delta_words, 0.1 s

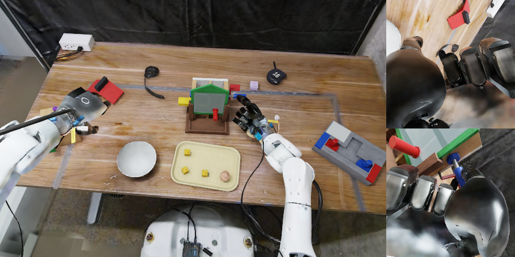R 164 764 592, -50 -28 82, -2 -94 -34, 13, tips 7 -146 239, 6 -168 240, 13 -139 144, 30 -147 140, 45 -146 122. L -280 660 427, -20 93 30, 23 -26 94, 35, tips -41 136 239, -41 180 239, -17 145 149, 0 151 138, 18 158 128. Camera 900, 0 86 52, 100 0 0

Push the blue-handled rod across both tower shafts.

R left 2 tipnear 1 ccw 3 tipright 1 close 13t500500500i500500500l500500500 L right 0 open 2t500500500i500499500l500500500
